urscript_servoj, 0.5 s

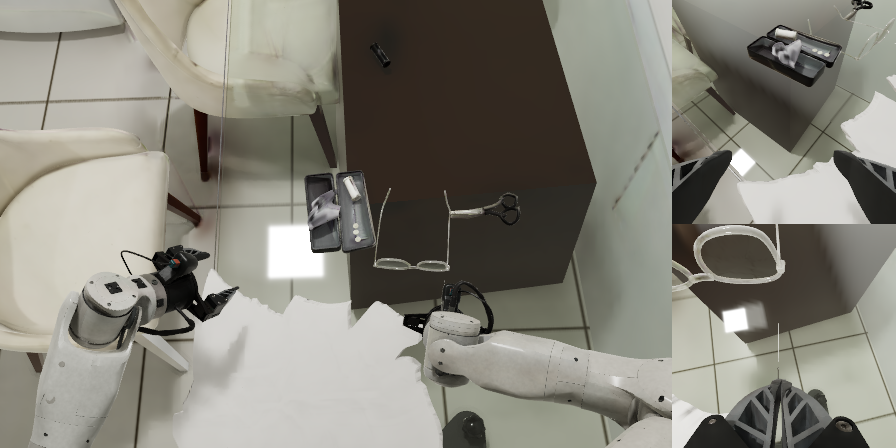R joints -24 -36 -9 -120 124 -1 -73, 377 -172 13, 44 -10 -89, -21 -98 0, 1. L joints 84 -34 -86 -105 -22 43 -52, 448 242 115, 45 -54 -71, -77 -64 0, 82. Camera 72 13 1181, 40 1 -92, -3 -100 -2
servoj([-0.4198, -0.6199, -0.1497, -2.0947, 2.1600, -0.0170, -1.2707]) # right
rq_move(253) # right
servoj([1.4720, -0.5992, -1.5052, -1.8251, -0.3833, 0.7509, -0.9026]) # left
rq_move(0) # left

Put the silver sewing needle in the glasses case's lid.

servoj([-0.3307, -0.6472, -0.1614, -2.1271, 2.2302, -0.0338, -1.3197]) # right
rq_move(255) # right
